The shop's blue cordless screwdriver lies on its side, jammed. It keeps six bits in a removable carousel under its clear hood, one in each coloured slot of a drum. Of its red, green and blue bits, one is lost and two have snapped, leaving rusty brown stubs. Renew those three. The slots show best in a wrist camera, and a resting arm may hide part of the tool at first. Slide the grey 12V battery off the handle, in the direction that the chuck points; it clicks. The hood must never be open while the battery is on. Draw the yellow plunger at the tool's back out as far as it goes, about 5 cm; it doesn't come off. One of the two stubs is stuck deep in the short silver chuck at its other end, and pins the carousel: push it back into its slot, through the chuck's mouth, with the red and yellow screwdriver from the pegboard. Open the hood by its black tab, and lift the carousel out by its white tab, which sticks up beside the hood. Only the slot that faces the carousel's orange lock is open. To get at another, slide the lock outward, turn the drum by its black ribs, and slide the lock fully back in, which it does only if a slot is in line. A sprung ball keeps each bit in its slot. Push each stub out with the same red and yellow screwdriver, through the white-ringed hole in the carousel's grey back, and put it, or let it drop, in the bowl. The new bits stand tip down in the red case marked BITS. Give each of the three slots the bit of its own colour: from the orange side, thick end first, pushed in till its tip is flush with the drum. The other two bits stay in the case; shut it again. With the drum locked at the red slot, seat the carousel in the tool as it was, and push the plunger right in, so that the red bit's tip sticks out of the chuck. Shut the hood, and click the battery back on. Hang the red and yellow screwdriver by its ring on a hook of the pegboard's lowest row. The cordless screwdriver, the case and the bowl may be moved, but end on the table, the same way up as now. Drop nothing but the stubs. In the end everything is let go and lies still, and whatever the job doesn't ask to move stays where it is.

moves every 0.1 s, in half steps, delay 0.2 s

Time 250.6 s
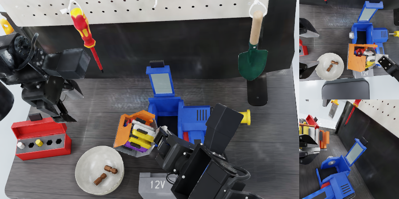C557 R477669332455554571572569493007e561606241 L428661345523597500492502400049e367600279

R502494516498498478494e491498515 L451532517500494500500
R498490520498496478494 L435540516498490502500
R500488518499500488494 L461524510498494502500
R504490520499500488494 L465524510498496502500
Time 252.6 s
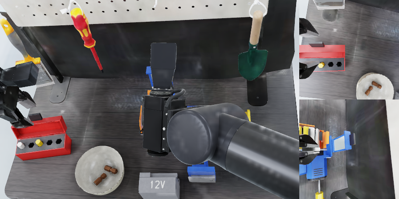C557 R480667350495579561599509495007e547597265 L389685357518598502510500400049e364601276

R506508516499500492494
R504506516499500492494
R504504516499500492494e483504508
R508506515499500490494
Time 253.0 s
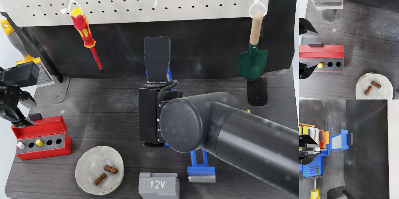C557 R480668352498579561600505496007e544596267 L389685357518598502510500400049e364601276

R505506514499502494494
R503502508
R505498506
R504498504
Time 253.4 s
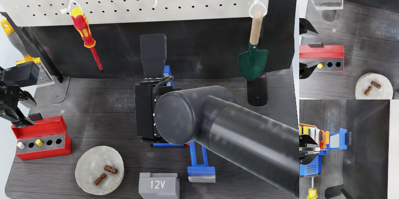C557 R481669354501580560600501496007e541597269 L389685357518598502510500400049e365601277

R504500504
R504500504
R502500502
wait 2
R506508503 L500524500
R508516503502502496494 L502548500
R508524499 L503550490
R502526498 L503540486498502500500
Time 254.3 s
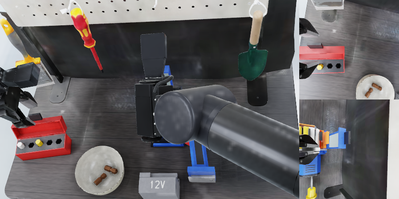C557 R482670355503579561600500496007e540597269 L389689357518598503510501400049e366602277

R502526500 L502516482
R502526500 L504498476
R502538498 L502486476
R502550498 L501486474
